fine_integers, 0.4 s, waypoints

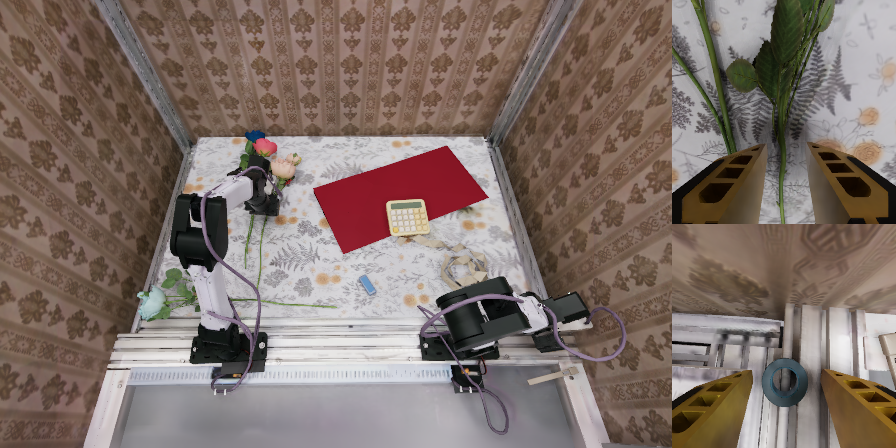R 38 -546 19, 3 -57 -82, -100 -8 1, 62. L 425 243 25, 27 -3 -96, -10 -100 0, 32. Camera -175 7 948, 51 1 -86, 0 -100 -2
3757,-54623,1883,19533,-17981,5983,6222,42473,24299,2530,30963,-1550,4248,3224

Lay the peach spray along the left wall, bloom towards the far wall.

3906,-54354,1444,19733,-18079,6027,6304,41456,24582,1418,31074,-1699,3816,3282
